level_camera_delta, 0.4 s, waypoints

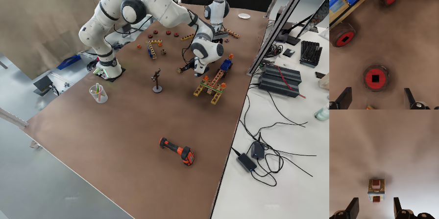R 143 700 868, -45 75 49, -74 -1 -68, 53. L 393 689 1049, 9 97 -22, -97 3 -24, 75. Camera 765, -1 83 56, 100 2 0

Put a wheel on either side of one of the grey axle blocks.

R500500500500500500501 L506510497502500505499
